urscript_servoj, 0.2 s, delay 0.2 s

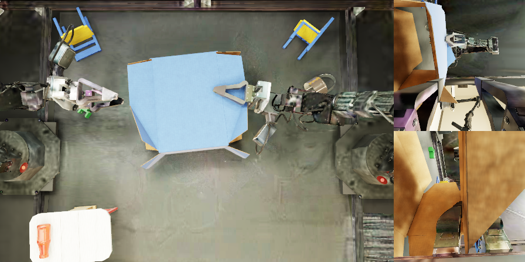R joints -32 16 55 -27 -73 -81, 155 -49 142, 11 99 0, 0 0 100, 2. L joints 61 -8 72 63 -78 -113, 125 176 194, 1 -100 0, -1 0 100, 44. Camera -11 -10 848, 10 1 -99, 1 -100 -1
servoj([-0.5671, 0.2713, 0.9543, -0.4635, -1.2819, -1.4171]) # right
rq_move(243) # right
servoj([1.0601, -0.1426, 1.2492, 1.1060, -1.3568, -1.9762]) # left
rq_move(40) # left

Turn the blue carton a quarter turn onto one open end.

rq_move(255) # right
servoj([0.9034, 0.0940, 1.1852, 0.9188, -1.3977, -1.8068]) # left
rq_move(35) # left
